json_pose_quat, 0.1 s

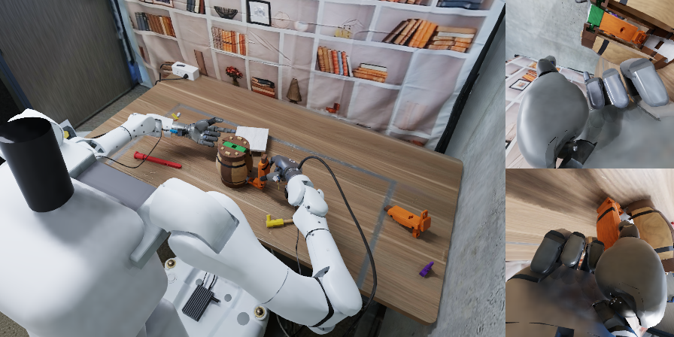R 492 -120 84, -1 50 -87, -100 0 1, 41, tips -64 -139 233, -63 -193 232, -28 -136 138, -7 -141 132, 7 -152 120. L 566 86 164, -17 -88 45, 35 -48 -80, 61, tips -73 131 222, -73 205 222, -32 148 125, -15 158 120, 5 162 111. Camera -231 -439 965, 60 31 -73, 46 -89 0
{"right": {"position": [0.492, -0.120, 0.084], "rotation": [0.179, -0.683, 0.683, 0.188], "gripper": 0.041, "thumb": [-0.064, -0.139, 0.233], "index": [-0.063, -0.193, 0.232], "middle": [-0.028, -0.136, 0.138], "ring": [-0.007, -0.141, 0.132], "little": [0.007, -0.152, 0.120]}, "left": {"position": [0.566, 0.086, 0.164], "rotation": [0.111, 0.165, 0.496, -0.845], "gripper": 0.061, "thumb": [-0.073, 0.131, 0.222], "index": [-0.073, 0.205, 0.222], "middle": [-0.032, 0.148, 0.125], "ring": [-0.015, 0.158, 0.120], "little": [0.005, 0.162, 0.111]}}

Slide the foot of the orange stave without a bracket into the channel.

{"right": {"position": [0.491, -0.117, 0.084], "rotation": [0.178, -0.684, 0.682, 0.188], "gripper": 0.000, "index": [-0.062, -0.193, 0.232]}, "left": {"position": [0.566, 0.086, 0.165], "gripper": 0.064, "middle": [-0.032, 0.148, 0.126]}}
